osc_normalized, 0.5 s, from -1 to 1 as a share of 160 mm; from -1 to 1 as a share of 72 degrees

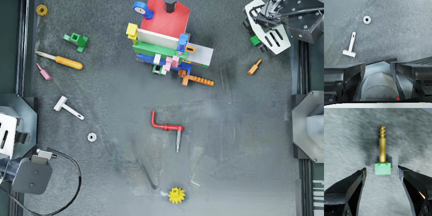R 265 -280 24, 10 -15 -98, -86 -51 -1, 49. L -43 294 220, 0 -1 -100, -96 28 0, 37. Camera 2 -2 719, 8 1 -100, -1 -100 -1

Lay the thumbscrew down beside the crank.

[-0.007, 0.004, -0.022, 0.000, 0.000, 0.000, -0.65, 0.000, 0.000, 0.000, 0.000, 0.000, 0.000, -0.27]
